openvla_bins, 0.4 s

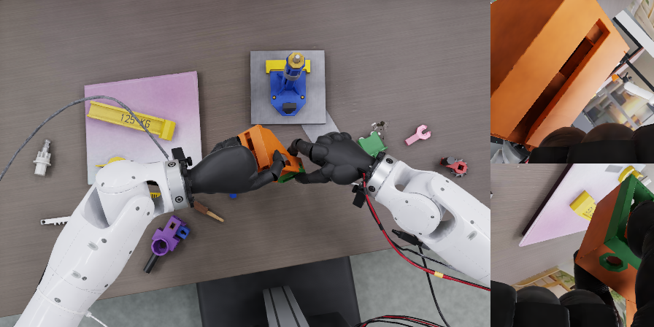R 98 6 981, -89 36 26, 29 91 -28, 29, tips 9 -122 196, 12 -165 192, -3 -123 118, 10 -123 107, 23 -120 99. L 22 -10 908, 49 -14 86, 78 -38 -50, 53, tips -36 110 200, -31 174 200, -27 122 116, -12 121 111, 6 120 104. Camera 1167, 0 -8 -100

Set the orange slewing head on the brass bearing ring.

128 128 128 128 128 128 88 127 129 129 128 128 128 128 128 128 128 128 128 128 128 128 128 128 128 128 128 128 28 128 128 128 128 128 128 128 128 128 128 128 128 128 128 128
